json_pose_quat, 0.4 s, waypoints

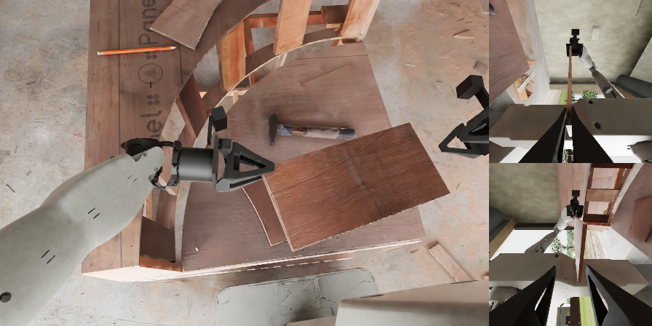R 356 -192 103, -19 98 0, 0 0 -100, 49. L 352 138 77, -17 -99 1, 1 1 100, 8. Camera 163 240 618, 35 -11 -93, -13 -99 7
{"right": {"position": [0.356, -0.192, 0.103], "rotation": [0.703, -0.704, -0.069, 0.070], "gripper": 0.049}, "left": {"position": [0.352, 0.138, 0.077], "rotation": [0.708, 0.701, -0.056, -0.066], "gripper": 0.008}}

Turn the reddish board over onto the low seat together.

{"right": {"position": [0.359, -0.192, 0.104], "rotation": [0.704, -0.703, -0.067, 0.067], "gripper": 0.050}, "left": {"position": [0.359, 0.136, 0.091], "rotation": [0.715, 0.693, -0.065, -0.066], "gripper": 0.000}}
